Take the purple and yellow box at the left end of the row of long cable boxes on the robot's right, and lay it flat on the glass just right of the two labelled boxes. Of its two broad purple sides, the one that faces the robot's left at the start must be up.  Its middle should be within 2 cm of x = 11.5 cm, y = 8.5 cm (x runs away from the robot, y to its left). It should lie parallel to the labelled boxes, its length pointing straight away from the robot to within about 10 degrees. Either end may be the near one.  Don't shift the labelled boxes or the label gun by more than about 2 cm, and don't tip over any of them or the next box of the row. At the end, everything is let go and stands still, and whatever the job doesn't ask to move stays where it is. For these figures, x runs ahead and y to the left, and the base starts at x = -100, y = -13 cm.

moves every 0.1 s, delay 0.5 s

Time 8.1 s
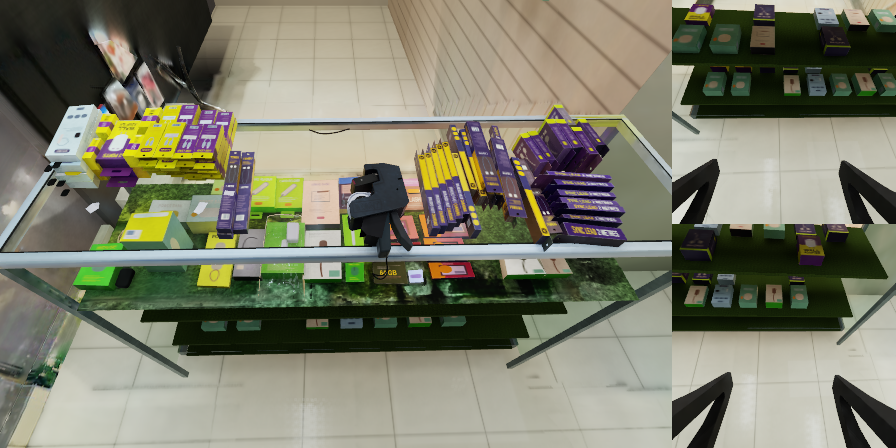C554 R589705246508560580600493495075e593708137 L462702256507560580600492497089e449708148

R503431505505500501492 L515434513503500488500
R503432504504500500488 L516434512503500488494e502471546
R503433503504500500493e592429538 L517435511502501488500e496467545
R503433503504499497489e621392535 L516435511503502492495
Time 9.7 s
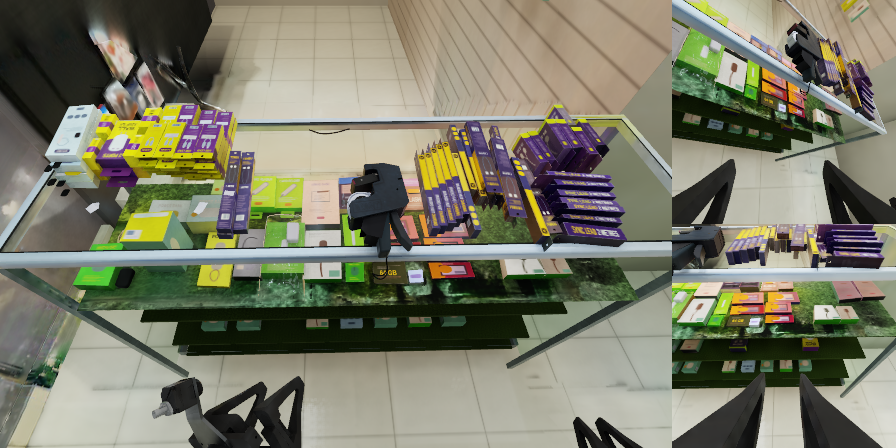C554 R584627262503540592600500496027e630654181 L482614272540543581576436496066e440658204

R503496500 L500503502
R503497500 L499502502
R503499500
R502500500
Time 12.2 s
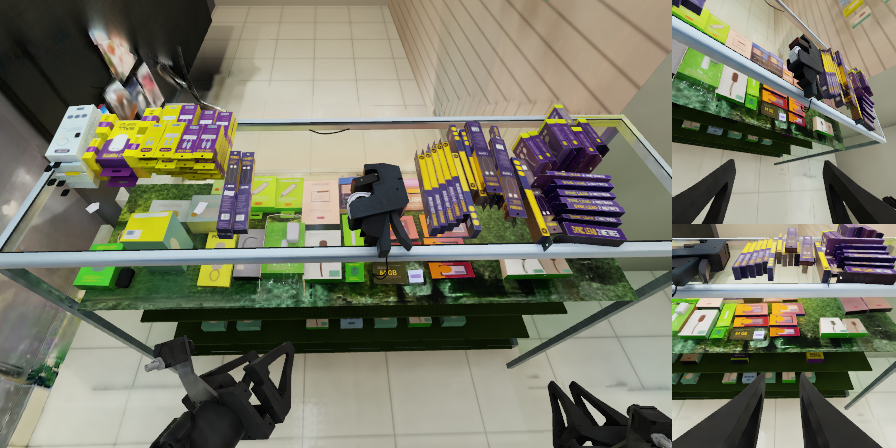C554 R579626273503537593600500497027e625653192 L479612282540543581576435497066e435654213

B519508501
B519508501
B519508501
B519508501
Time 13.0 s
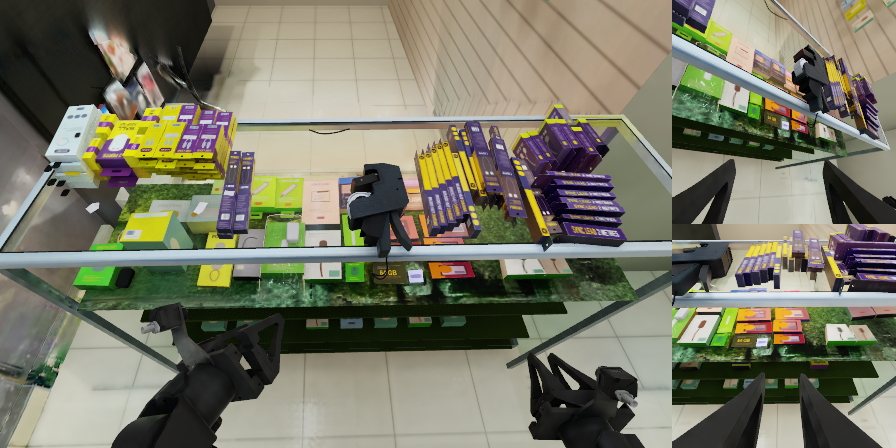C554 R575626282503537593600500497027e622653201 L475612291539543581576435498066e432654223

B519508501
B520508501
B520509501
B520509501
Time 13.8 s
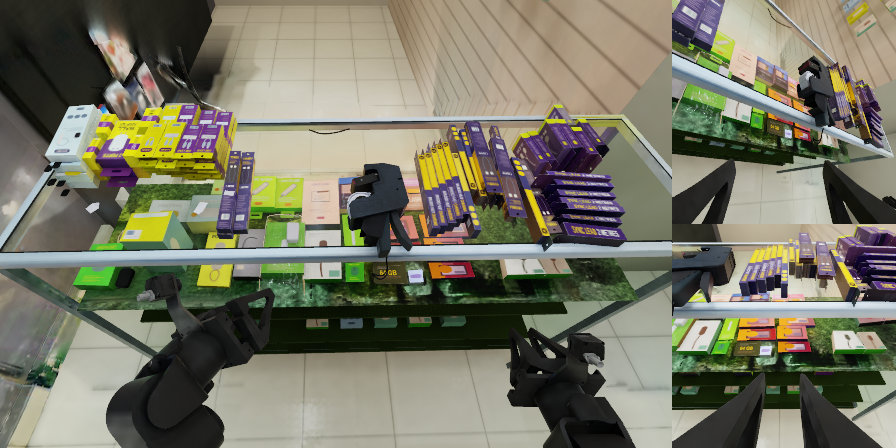C554 R571626292502537593600500498027e618653211 L471612300539543581576435498066e428654231

B519508501
B519508501
B519508501
B519508501
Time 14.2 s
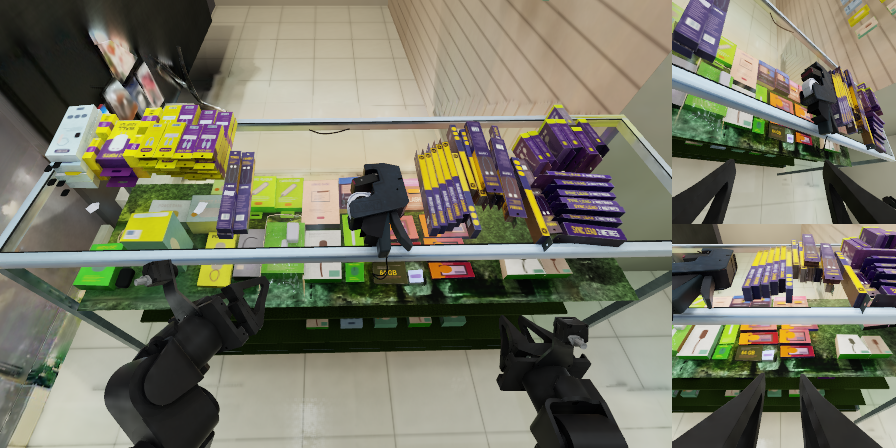C554 R569626296502537593600500498027e616653216 L468612305539543581576435498066e426654236

B519508501
B520508501
B520508501
B520508501
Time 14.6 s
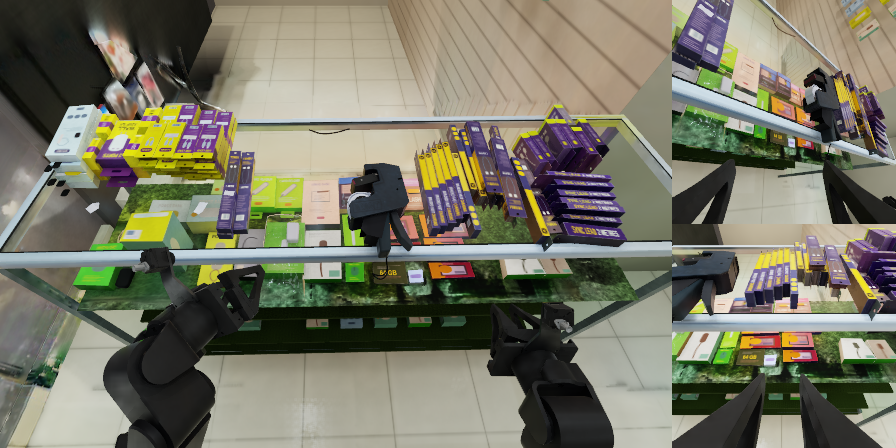C554 R566626302502537593600500498027e614653221 L466612310539543581576435498066e423654241

B519508501
B519508501
B519508501
B519508501
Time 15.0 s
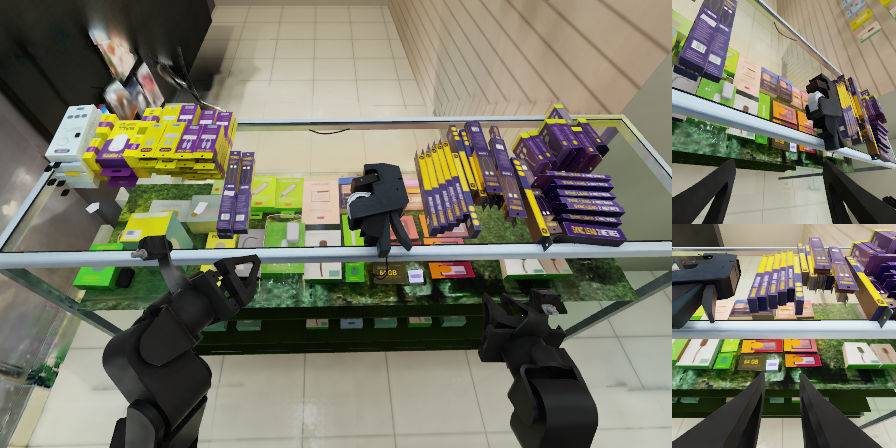C554 R564626306502537593600500498027e612653225 L464612314538543582576435498066e422654245

B519508501
B519508502
B519508502
B519508501
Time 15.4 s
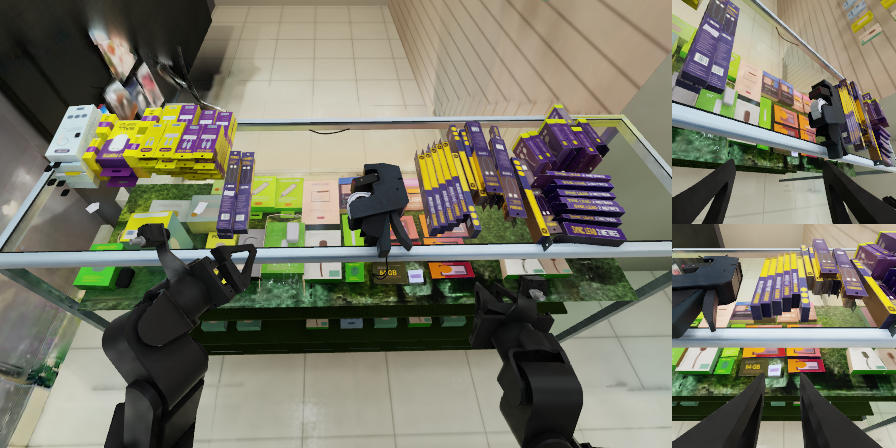C554 R562626311501537593600500498027e610653230 L462612318538543582576435498066e420654249

B519508501
B520508501
B520508501
B520508501
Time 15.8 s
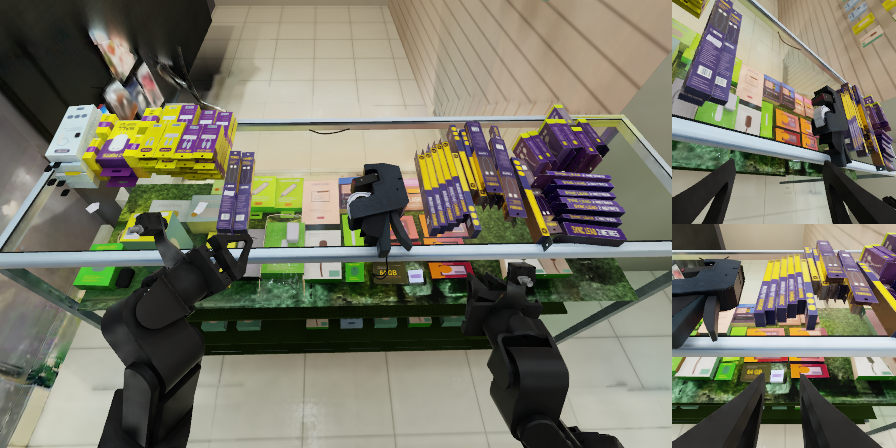C554 R560626315501537593600500499027e608653235 L460612323538543582576435499066e418654254

B519508501
B519508501
B519508501
B519508502
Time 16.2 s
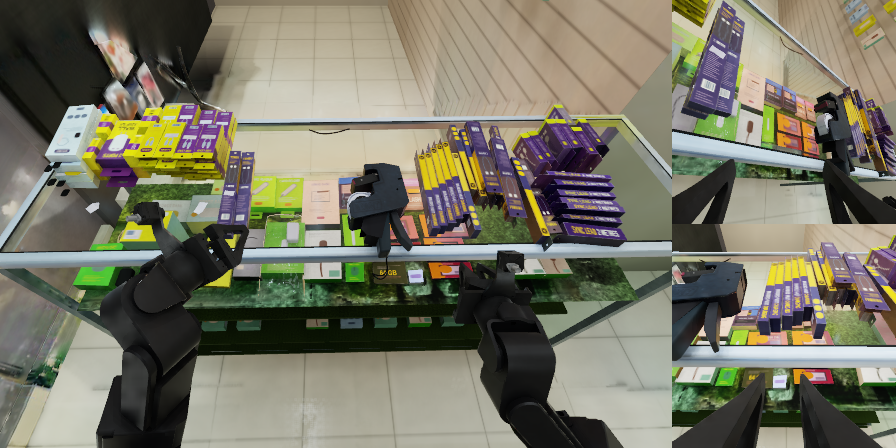C554 R558626321501537593600500499027e606653240 L457612328538543582576435499066e416654259

B519508501
B519509501
B519509501
B519508501
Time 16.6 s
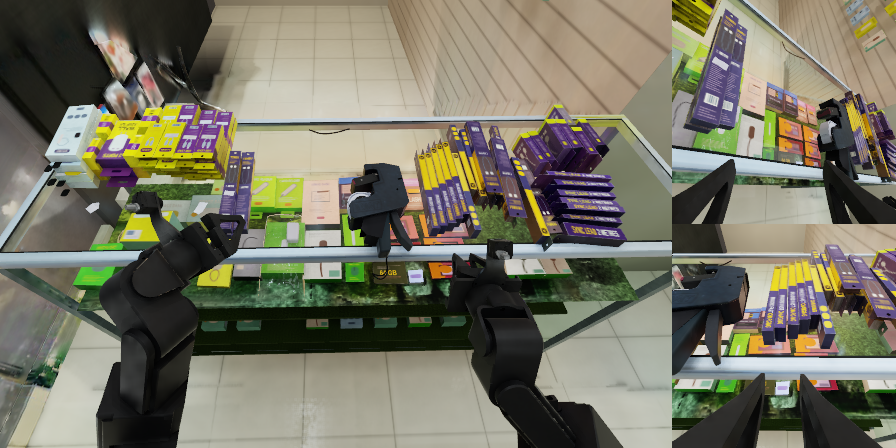C554 R556626325501537593600500499027e604653245 L456612332538543582576435499066e414654263

B520508501
B515506501
B510504501
B506503501
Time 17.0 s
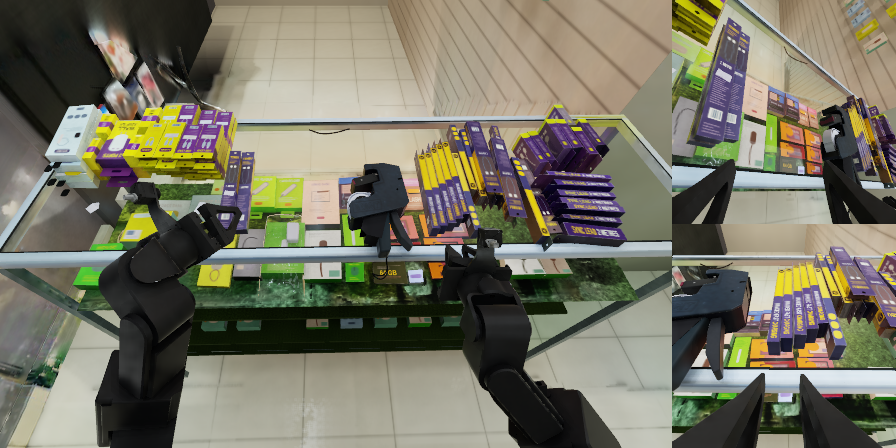C554 R554626329501537593600500499027e602653249 L453612336538543582576435499066e412654267

hold
hold
hold
hold
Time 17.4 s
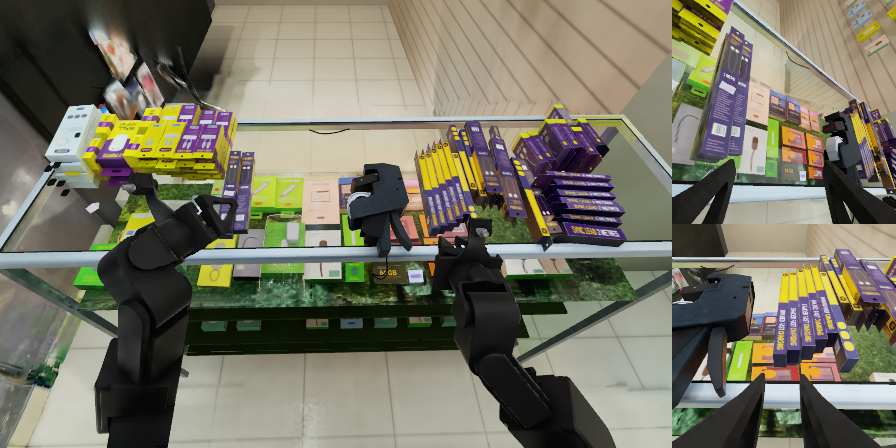C554 R552626334501537593600500499027e600653254 L451612341538543582576435499066e410654271

R499509506500502500500
R498517512501504500500
R496526516501504500500
R492533515500503501500
R494531516
R496522518e493505503
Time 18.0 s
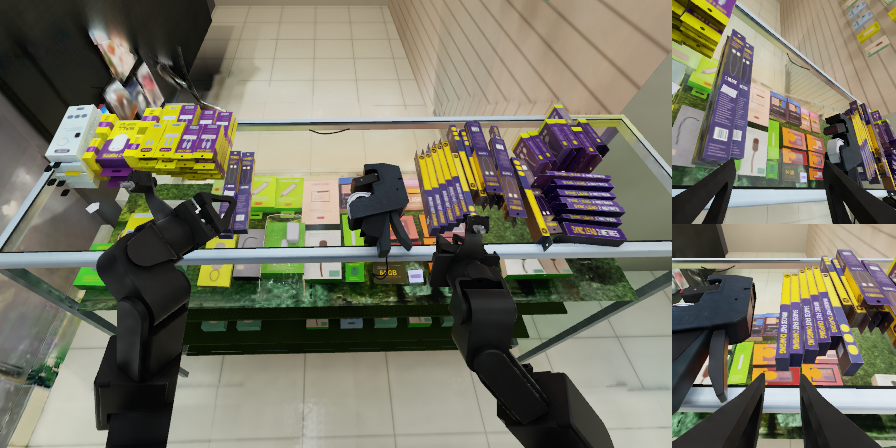C554 R551626335501537593600500499027e599654255 L451612341537543582576435499066e409654272

R498512516e495500504
R498510512
R494502506
R489500503
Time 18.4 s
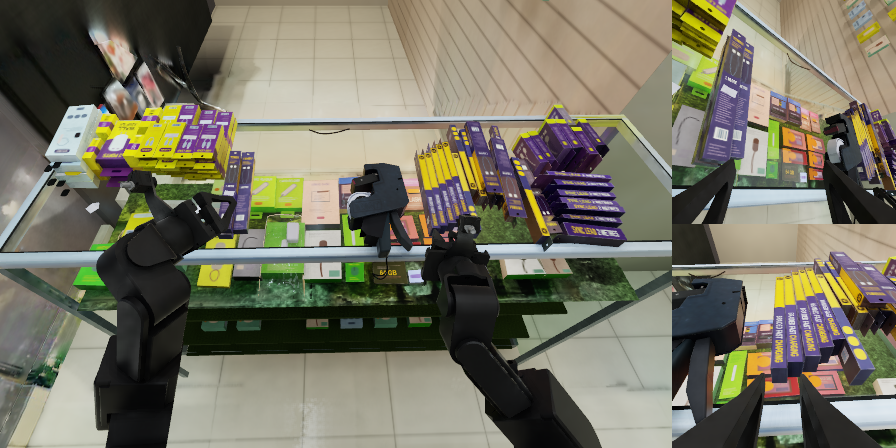C554 R552631341506532594600501493027e597657256 L451612341537543582576435499066e409654272

R487500501500499500495
R487501501500499500495
R490501501
R491501501
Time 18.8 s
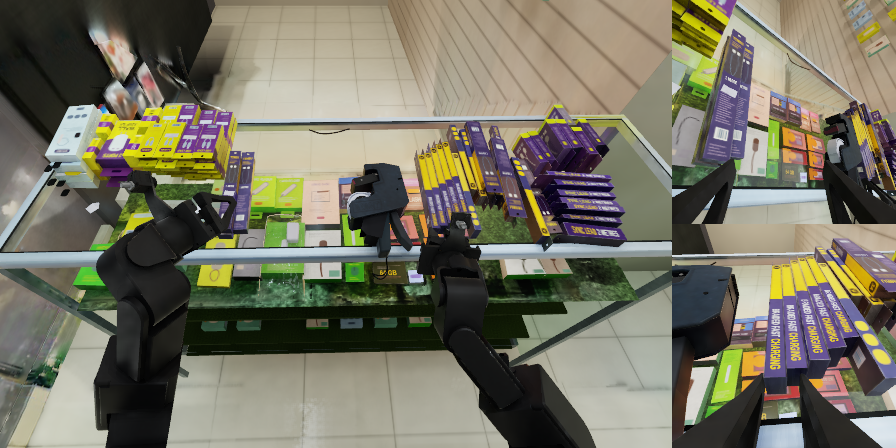C554 R552636346507534594600500492027e595658257 L451612341537543582576435499066e409654272

R494500505
R495500507
R496500507
R496501507
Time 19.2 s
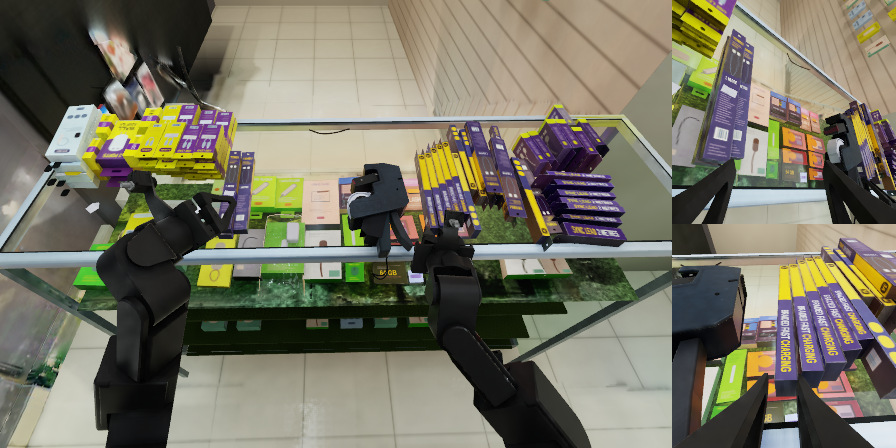C554 R549636346506535594600501493022e593657258 L451612341537543582576435499066e409654272

R495501508
R495501508
R496501505
R496501503499499501495
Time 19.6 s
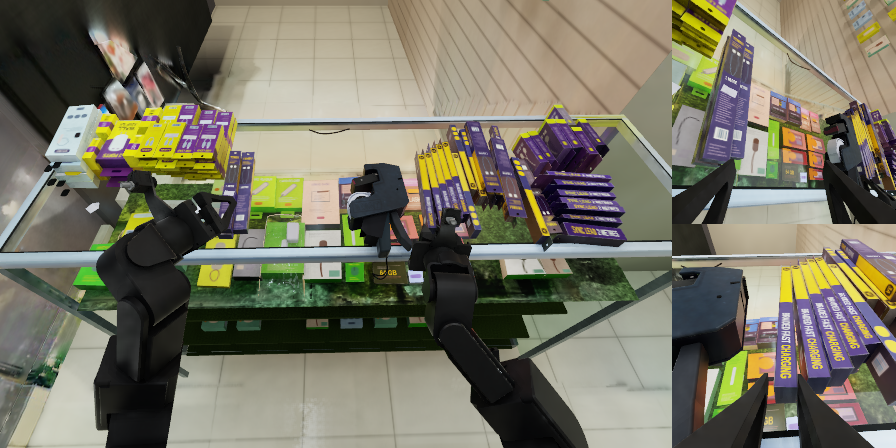C554 R549636348507534594600500492022e592657259 L451612341537543582576435499066e409654272

R495500501500499501495
R496499501500500500492
R495500500500499500493
R495499500500499500494
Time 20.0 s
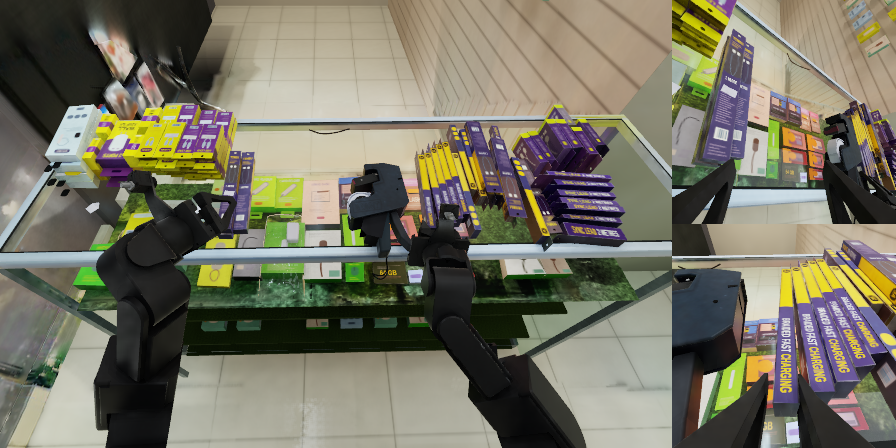C554 R549636350507534594600500493022e592657260 L451612341537543582576435499066e409654272

R496500500500500501495
R498500500500500500495
R499500500500500500495
R501500500500500500495
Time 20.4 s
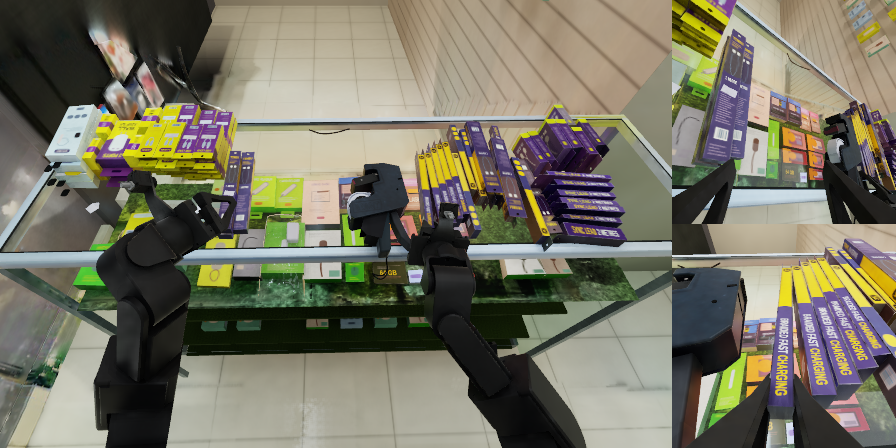C554 R548636351507535593600500493013e591657260 L451612341537543582576435499066e409654272

R501500500500500500506
hold
hold
hold
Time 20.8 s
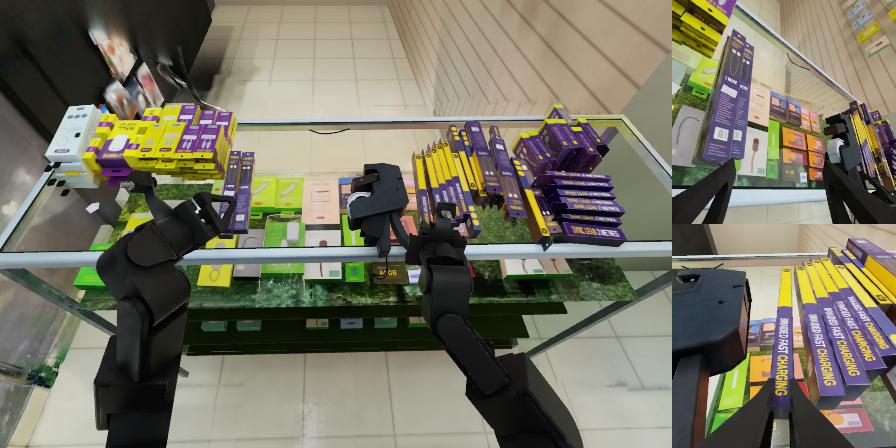C554 R547636351506535594600501493009e591657261 L451612341537543582576435499066e409654272

hold
R501490500 L504500502
R501481499 L508500504499500500500
R500463499 L513499508498500499500e499486505
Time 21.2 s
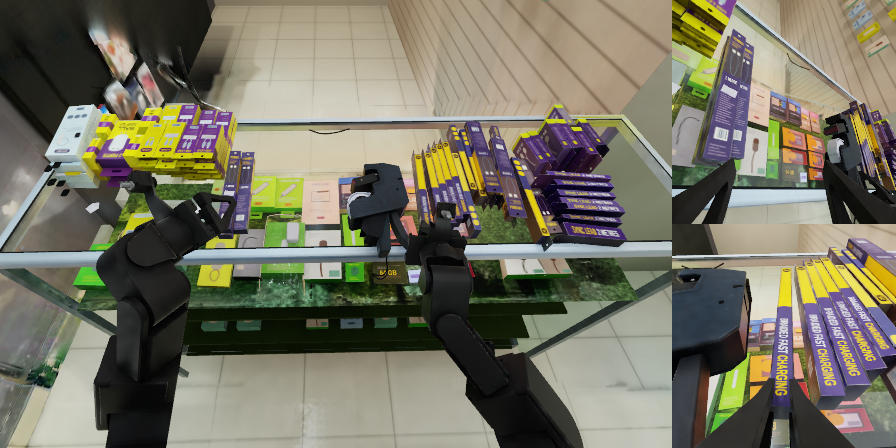C554 R547636351506535594600501494010e591656261 L451612341537543582576435499066e409653272

R500453498 L519498510e500482507
R488450498502499505500 L520498512498500501500
R476456498502498510500 L518499514497499499500
R459478498501496515500 L527500517496500498500
R452492498500495518500 L535500517497501498500e518481511
R451501498499495518500 L533499518497501498500e517479510
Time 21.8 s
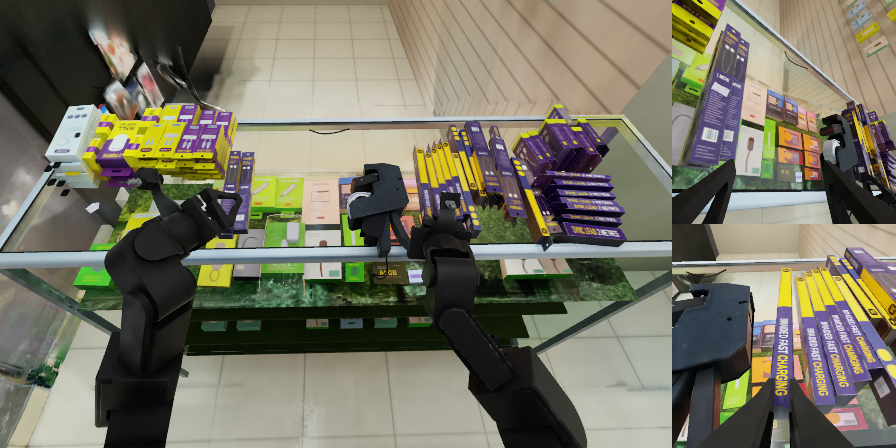C554 R547628350506537593600501494010e590652263 L455612343539544581575434500066e410651273

R452502498499495519500 L527498517497500500500
R453504498499495519500 L528498518496500498500
R453508498498494519500e463514507 L532499518496500498500
R453509498497495518500e461515505 L529498517497500498500
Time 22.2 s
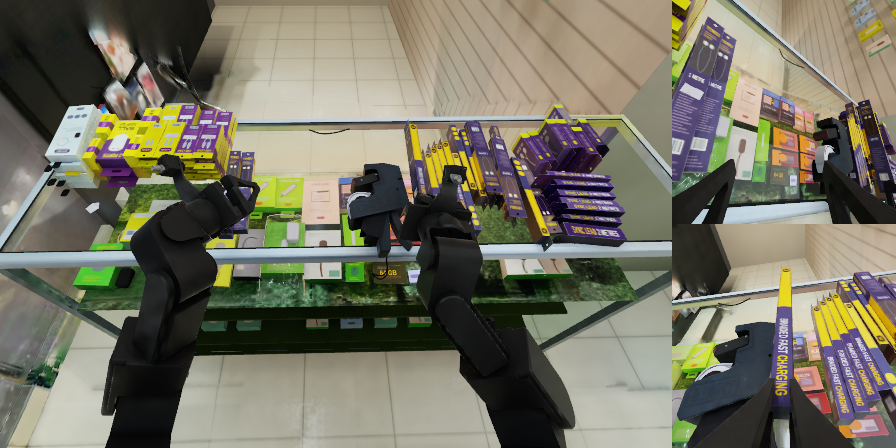C554 R537613349499534594599516496010e583645270 L463611349539545580574432502066e415646277

R456506498498496518500 L528499515497501497500
R456505498499496518500 L523500513497500497500
R457509497497495517500 L519500512497500498500e515487504
R468509498497496513500 L516499509497501498500e511488503
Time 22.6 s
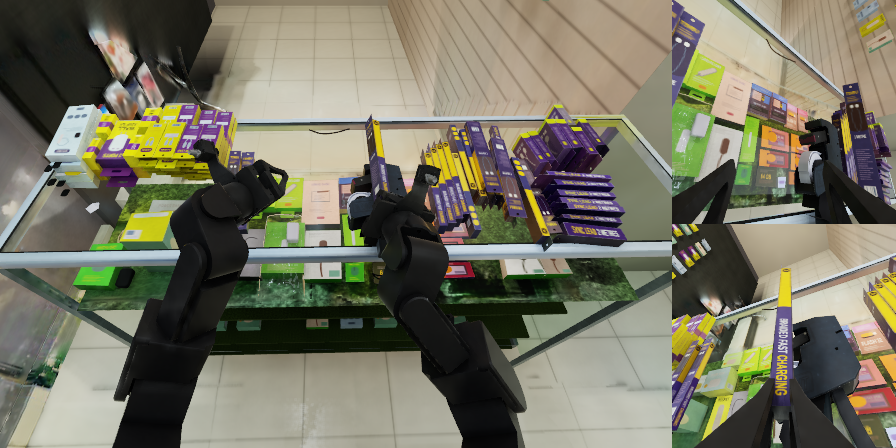C554 R519611348484531594591541502010e567649275 L474610355540548578573432505066e422639280

R476507499498497510500 L510498507
R489508500498499506500 L509501504
R496509500497499503500e499503499 L506502501
R500508501e504501499 L502500500
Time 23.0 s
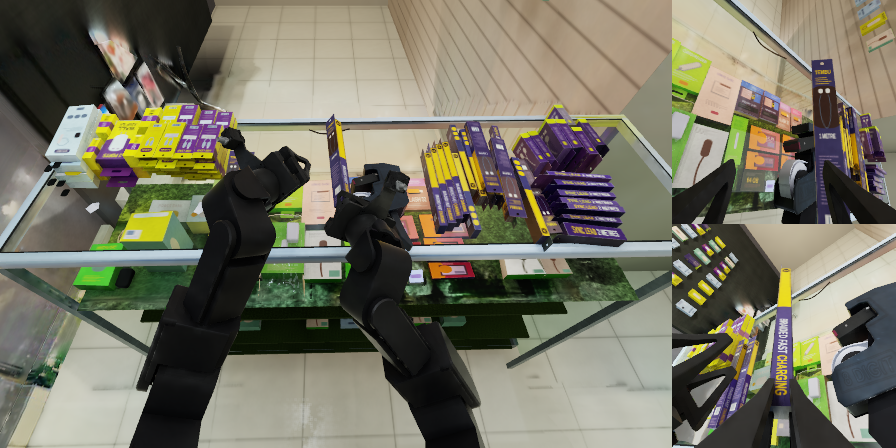C554 R501611348472525593579561507010e552654277 L483609361541549577571430507066e431635283

R502505501
R504505502
R504505502
R504504502
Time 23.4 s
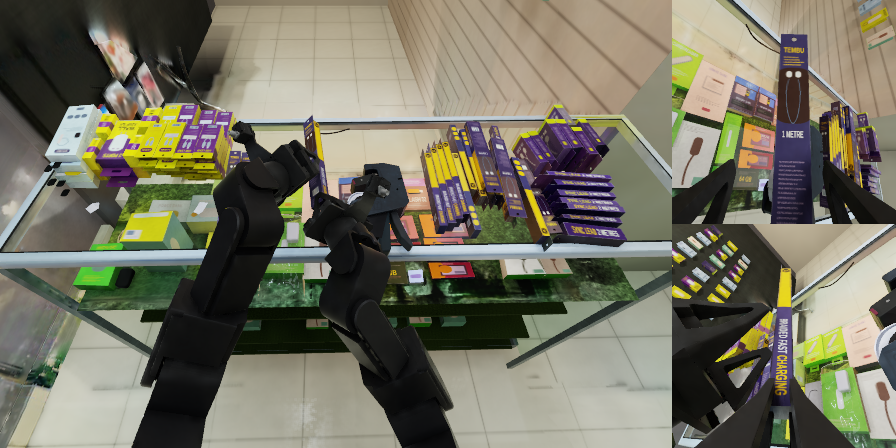C554 R493611347465523591570571509010e542657276 L486609363542551575570429508066e434632283

R504503502 L502500500
R503503501 L502500500
R501503500
R500502500
hold
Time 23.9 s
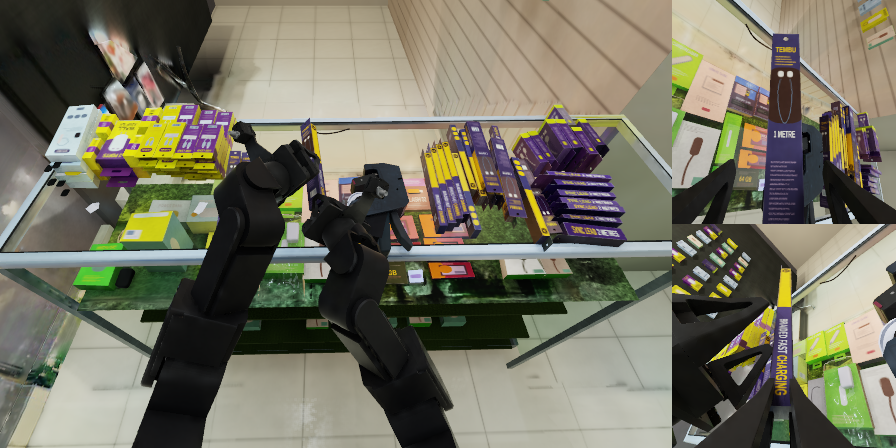C554 R493612347465523591570571509010e542657276 L486609363542550575570429508066e434632283

hold
hold
L502502505
L505504509
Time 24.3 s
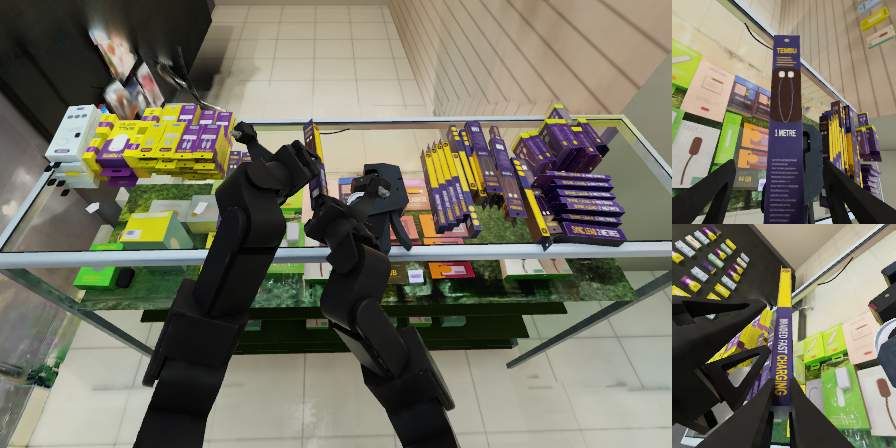C554 R493612347466524591570571508010e543657276 L487609363542551575570429508066e435632283

L507507511
L506507510
L504506508
L502503505
L503503504
L504502505500500499500
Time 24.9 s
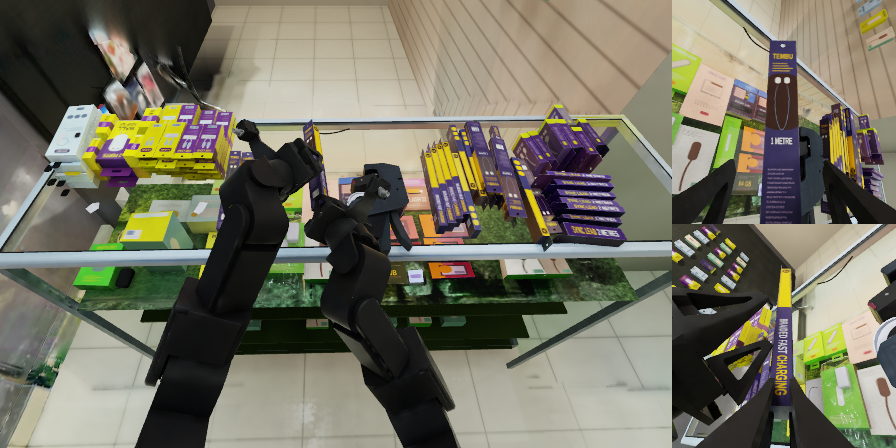C554 R493612347465524591570571508010e543658276 L488610365541550576571430507066e436632283

L505503505
L505503503e497495500
L503503503e495494500
L497501504
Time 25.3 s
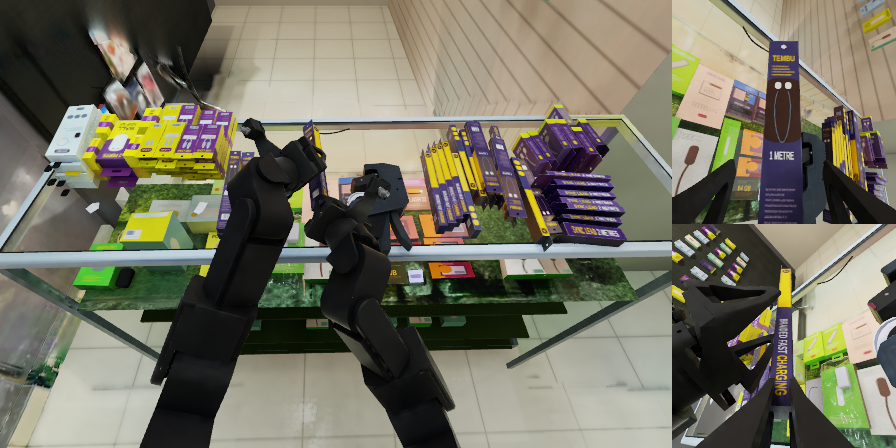C554 R493612347465524591570571508010e543658276 L489611368541550576571430508066e438632284

L493503505500499501495
L494504503500499500495
L494503502499499500492
L495503501499500500492
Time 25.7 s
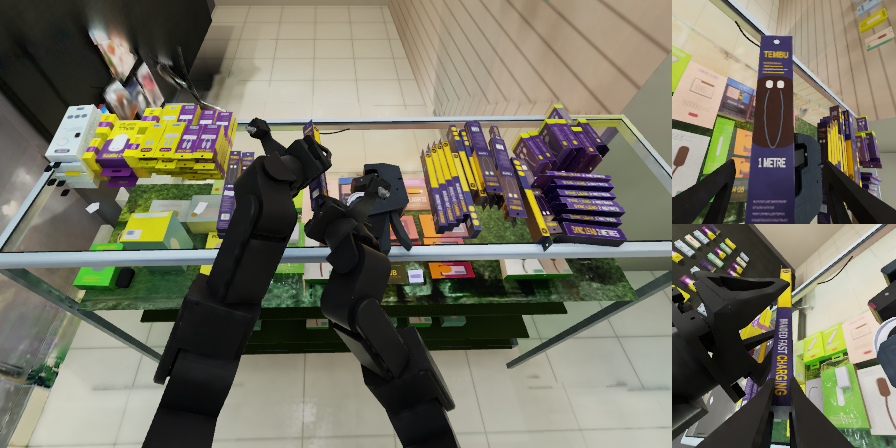C554 R493612347465524591570571508010e543658276 L492612370543549576569428507066e439631284

L495503501499500500492
L495503501499500500492
L495502501500500500492
L497502500500500500492
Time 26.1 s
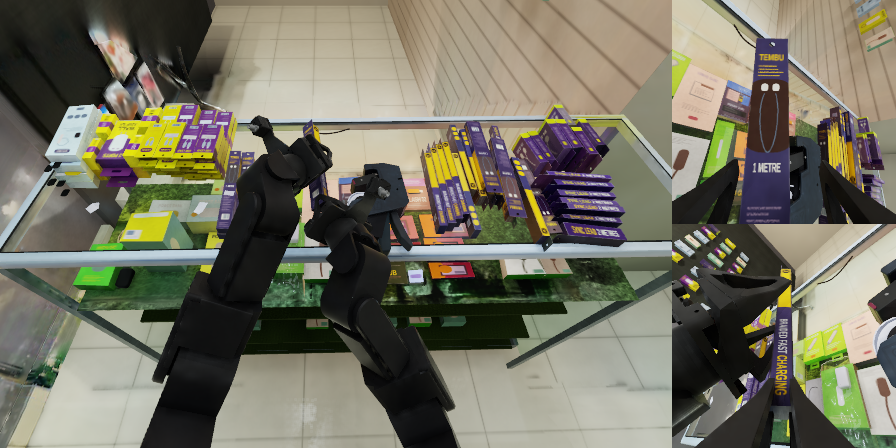C554 R493612347465524591570571508010e543658276 L492611371542549576570429507060e439630284

L499502500500500500492
L501500499500500500492
L501500499500500500492
L501500499500500500492
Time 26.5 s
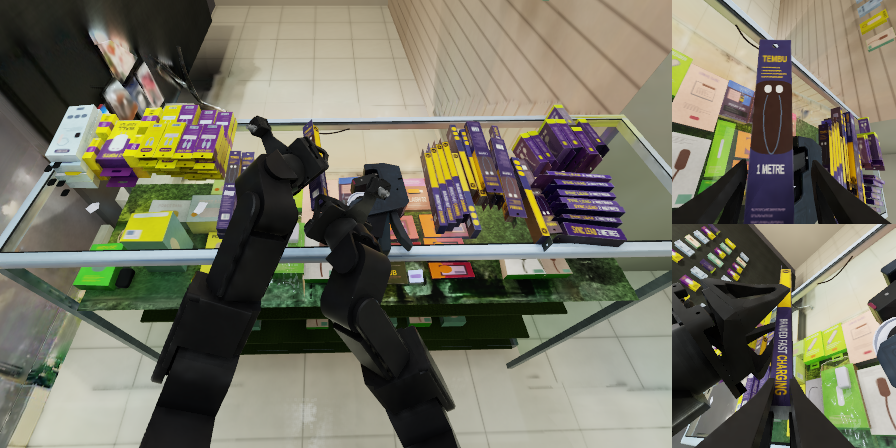C554 R493612347465524591570571508010e543658276 L491612371542549576570429508047e439630284

L501500499500500500492
L502500500500501500492
L502500500500501500492
L501500500500500500492
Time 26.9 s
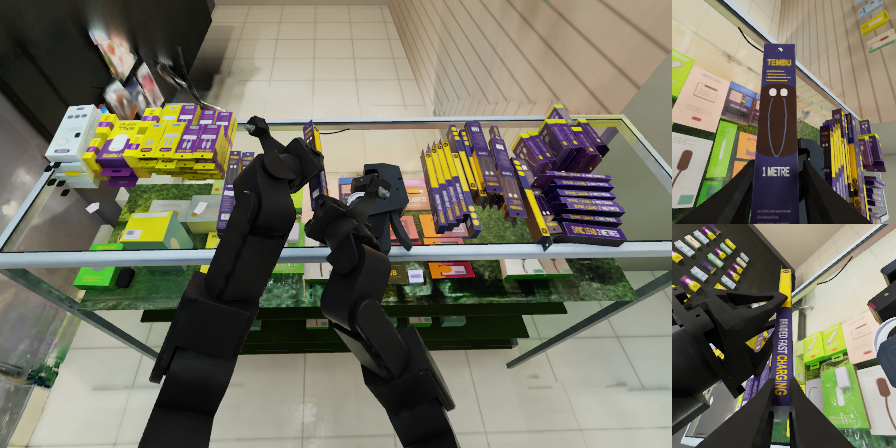C554 R493612347466524591570571508010e543658276 L491612371541550576570429508034e438629284

L501500499500500500492
L501500499500500500495
L501500500500500500495
L500500500500500500506
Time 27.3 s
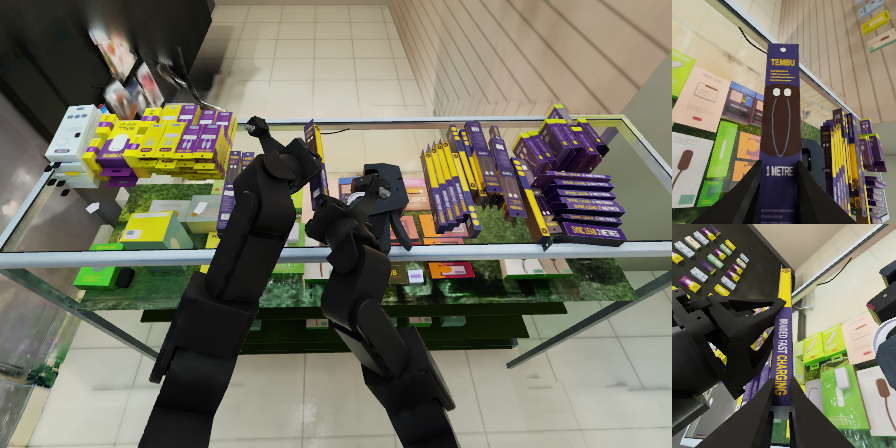C554 R494612347466524591570571508010e543658276 L491612371541550576570429508024e438630284

hold
hold
hold
R499500500500500500526
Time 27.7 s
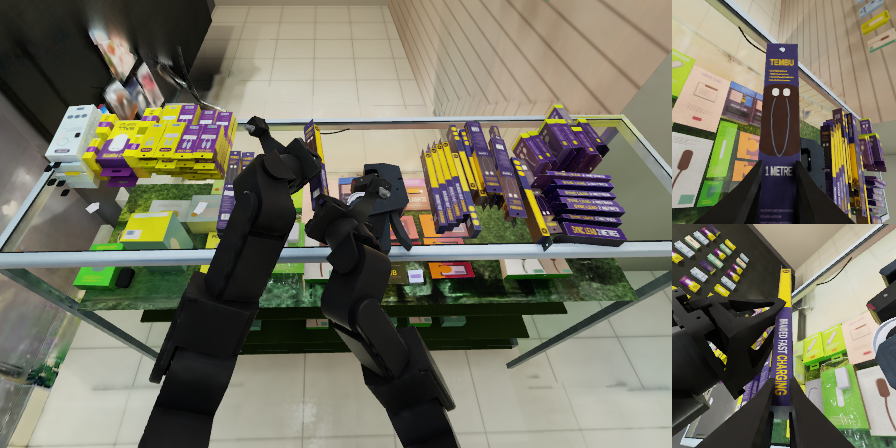C554 R494612347466524591570571508010e543658276 L491612371542550576570429508023e438630284

R500500500500500500526
R499500500500500500517
hold
hold
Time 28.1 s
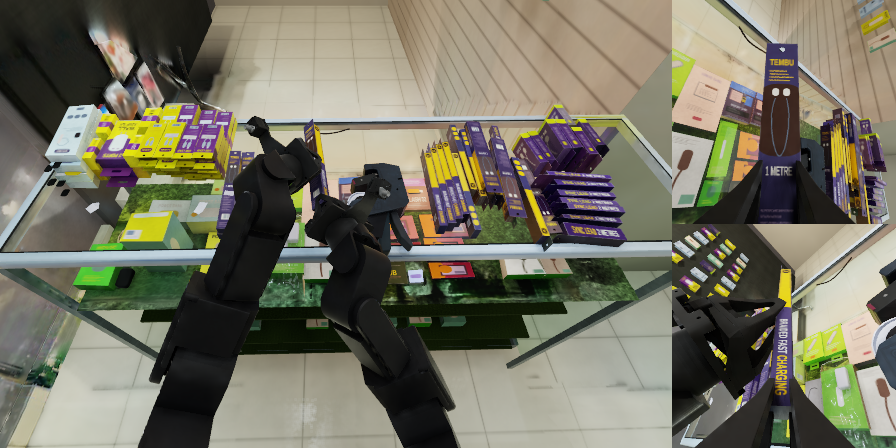C554 R494612347466524591570571508010e543658276 L491612371541550576570429508023e438630284

hold
hold
R502499490
R504498481
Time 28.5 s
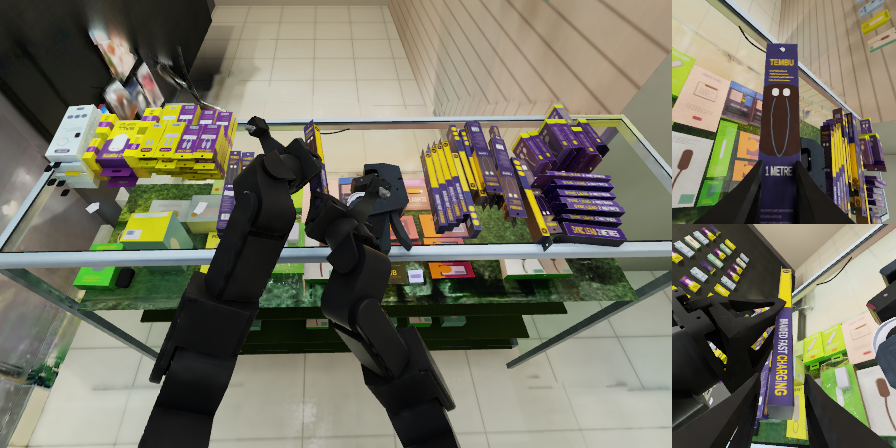C554 R494612347466524591570571508034e543658276 L491612371542550576570429508024e438630284

R511493471503500499500 L496503501500500503500
R519492467503500499500 L492506501500500506500
R518493476503501499500 L490505502500500506500
R517492482503501500500 L481507503500499510500
R517494484 L476510504499500515500
R516492489503501499500 L472511504499500518500
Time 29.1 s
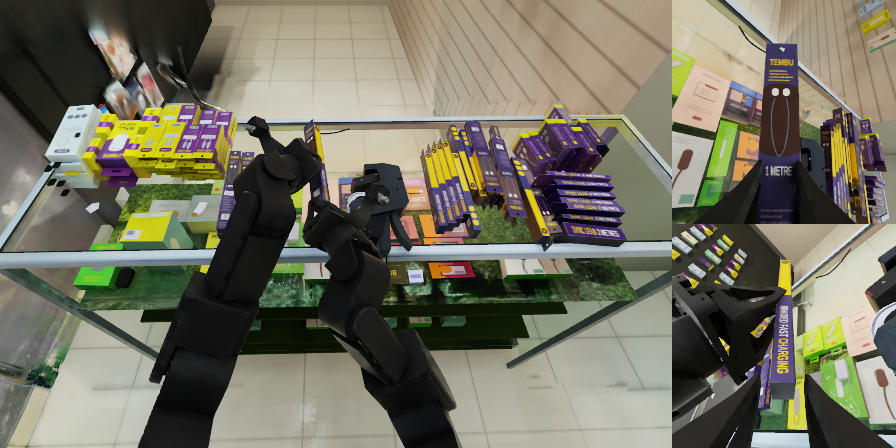C554 R493613343465526590570571507034e544657276 L491612371542550576570429508024e438629284

R511493496503501499500 L469509506500499518500
R503495498 L470511506500499518500
R502496498 L470514505499499518500
R502495498 L470513505498499518500
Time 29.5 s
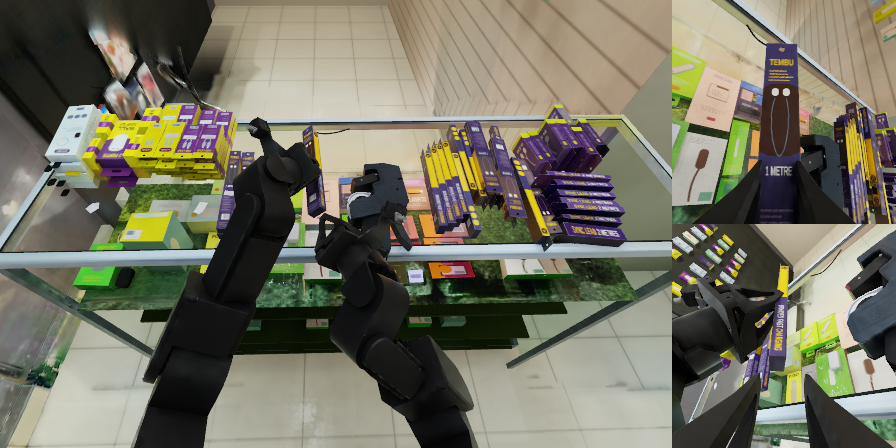C554 R498612334465526590570571507034e551657276 L488616371538555574578438507024e436628284

R502496499 L470511505499499518500
R502497499 L469510505499499518500
R502498499 L469512505499499517500
R502498500 L472514505499498514500
